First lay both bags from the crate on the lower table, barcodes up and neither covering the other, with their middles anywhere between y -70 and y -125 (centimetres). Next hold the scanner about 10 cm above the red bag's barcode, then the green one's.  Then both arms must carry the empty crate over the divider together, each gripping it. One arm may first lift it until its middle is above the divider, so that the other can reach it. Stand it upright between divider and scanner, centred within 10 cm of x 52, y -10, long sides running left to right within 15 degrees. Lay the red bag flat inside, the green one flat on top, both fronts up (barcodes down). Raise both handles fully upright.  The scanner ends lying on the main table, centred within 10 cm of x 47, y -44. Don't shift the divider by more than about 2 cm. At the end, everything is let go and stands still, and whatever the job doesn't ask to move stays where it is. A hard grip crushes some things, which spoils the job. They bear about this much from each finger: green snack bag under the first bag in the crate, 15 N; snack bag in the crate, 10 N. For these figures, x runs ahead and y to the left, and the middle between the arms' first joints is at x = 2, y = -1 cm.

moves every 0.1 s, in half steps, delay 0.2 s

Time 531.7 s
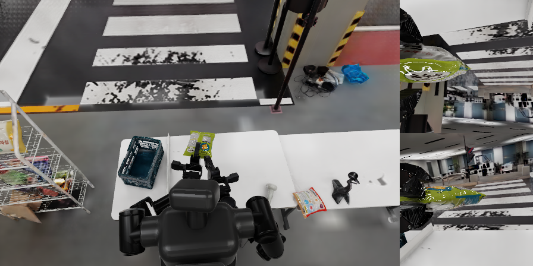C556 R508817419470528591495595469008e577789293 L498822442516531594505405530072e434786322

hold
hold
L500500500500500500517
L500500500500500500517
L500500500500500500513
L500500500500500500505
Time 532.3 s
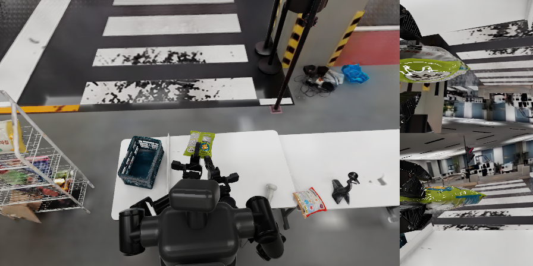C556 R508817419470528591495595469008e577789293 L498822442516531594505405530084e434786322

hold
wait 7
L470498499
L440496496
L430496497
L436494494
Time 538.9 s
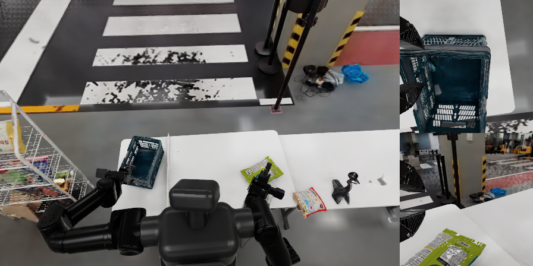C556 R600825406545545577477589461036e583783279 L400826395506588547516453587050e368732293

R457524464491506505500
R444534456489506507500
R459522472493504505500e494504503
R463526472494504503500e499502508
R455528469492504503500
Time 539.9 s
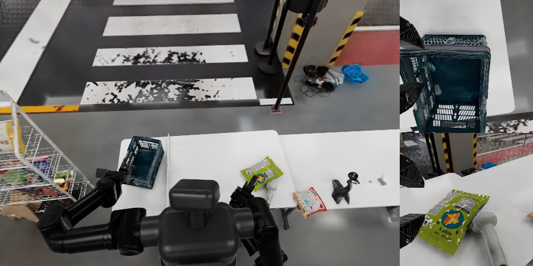C556 R581838391547558567466582453039e572786277 L400826395506588547516453587050e368732293

R478530482
R487528485498504502500
R492534483496504502500
R492536481496504504500
R497526488
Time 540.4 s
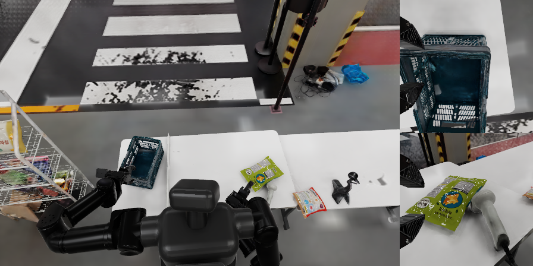C556 R576848384548562562462578451039e569787277 L400826395506588547516453587050e368732293

R497520490498504502500e503502508
R499518490e509504513
R496510500
R496512496498500500500
R497514494
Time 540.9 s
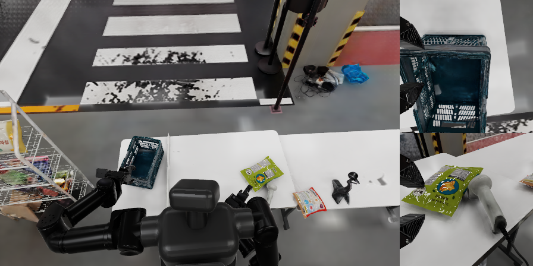C556 R575853382548564560460577451039e567787277 L400826395506588547516453587050e368732293

R494514495498502502500
R496508498
hold
hold
hold
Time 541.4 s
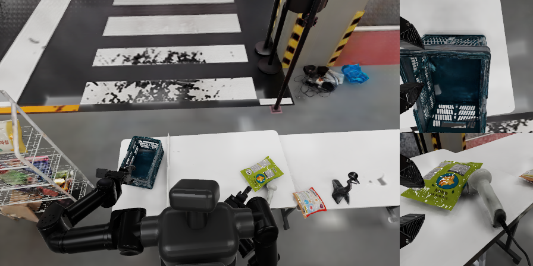C556 R574856380548565559459576450039e566788277 L400826395506588547516453587050e368732293

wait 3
R511524515502502498500
R521548528
R518536520
R520536522502502496500
R519550532e510510541
R518536522e522506538
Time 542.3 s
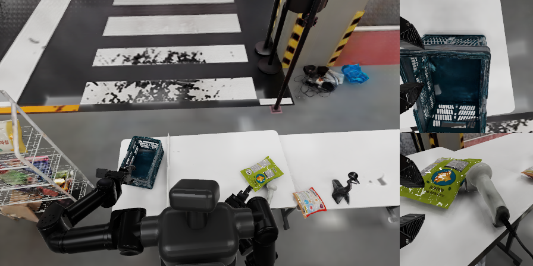C556 R578866386550564559459577452039e564789282 L400826395506588547516453587050e368732293

R523528530505500494500
R517548534
R527542533502500498500e510506545
R533520535e524502545
R530504539
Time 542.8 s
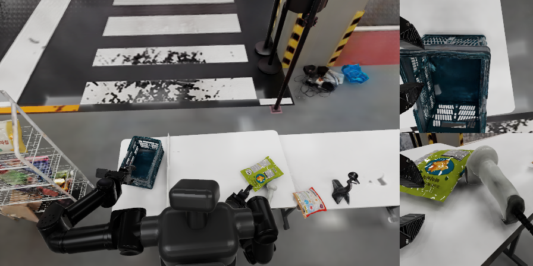C556 R583875392551562560459579454039e565791290 L400826395506588547516453587050e368732293

R525502537502500498500
R527500535504500496500
R529498533504500496500e521498532
R520500518e524496524
R507490507503500494488
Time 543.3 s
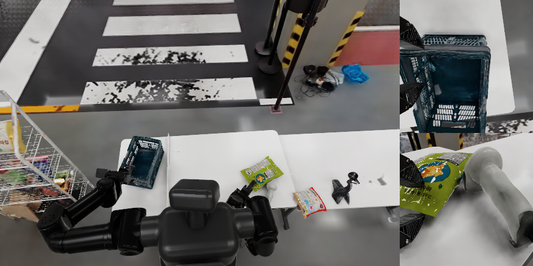C556 R590875401553559562461581456039e568791297 L400826395506588547516453587050e368732293

R500500500500500500500
R500500500500500500504
R498500500500500500508
R500502498500500500507
hold
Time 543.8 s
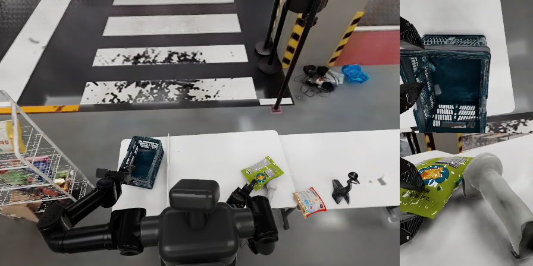C556 R590875401554558562462582457037e569791298 L400826395506588547516453587050e368732293

hold
hold
R500490500502498496489
R500482500507498493489
R500478500507498493476
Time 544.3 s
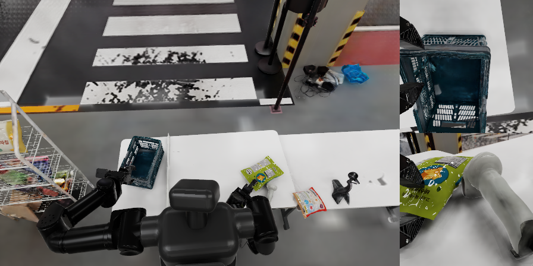C556 R590874402554557562462582457037e569791298 L400826395506588547516453587050e368732293

R498478500504498496481e516496498
R502476504504500496487e524496502
R503476506502500496494
R499484508502498500495
R499492506
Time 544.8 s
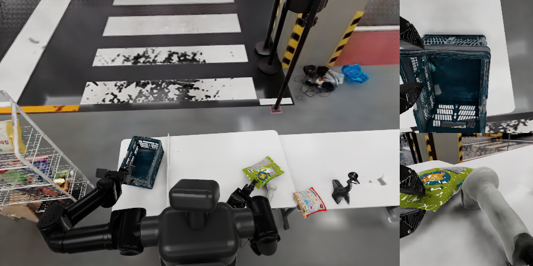C556 R591869401556552564466585460016e571791297 L400826395506588547516453587050e368732293

hold
hold
hold
R500500500500500500495
R500500500500500500506
hold
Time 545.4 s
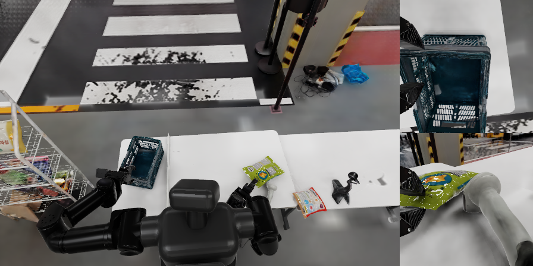C556 R591868402555552565466586461014e572791297 L400826395506588547516453587050e368732293

hold
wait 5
R502492502502500496505
R506484505503500494500
R508480505503500494500
R507478507505500494500
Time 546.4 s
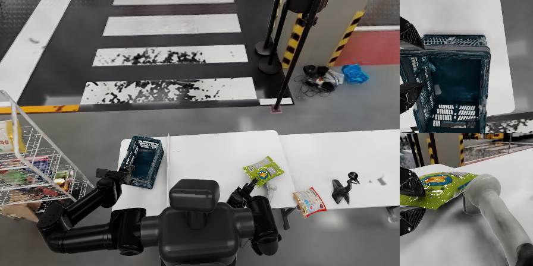C556 R592866402557550566468587462012e572790297 L400826395506588547516453587050e368732293

R509476507505500492500
R510478505503500492500e515496508
R507478507503500494500e517496510
R505474513505498494500
R500500500500500500500
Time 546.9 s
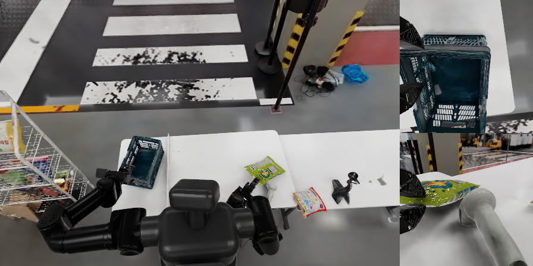C556 R594862403559546566472589464009e574790298 L400826395506588547516453587050e368732293

R500500500500500500500
hold
R500496502
hold
hold
